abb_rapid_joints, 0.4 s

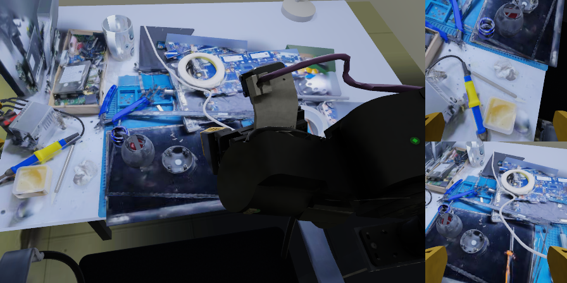R joints 87 92 78 -50 56 61, 155 -123 233, 84 19 -51, 22 -97 0, 76. L joints -25 83 62 -45 35 37, 252 245 166, 7 -66 -75, -95 -27 15, 82. Camera -77 -12 572, 52 -16 -84, -17 -98 9
T_ROB_R: MoveAbsJ [87.2,92.2,77.7,-50.3,56.0,60.6], vmax, fine, tool0;
T_ROB_R: g_MoveTo 76.4;
T_ROB_L: MoveAbsJ [-25.4,82.6,62.0,-44.6,34.8,37.4], vmax, fine, tool0;
T_ROB_L: g_MoveTo 82.0;

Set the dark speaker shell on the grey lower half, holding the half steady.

T_ROB_R: MoveAbsJ [87.3,97.4,68.6,-32.3,59.6,57.1], vmax, fine, tool0;
T_ROB_R: g_MoveTo 75.7;
T_ROB_L: MoveAbsJ [-29.7,91.0,64.5,-40.8,41.8,45.8], vmax, fine, tool0;
T_ROB_L: g_MoveTo 81.9;
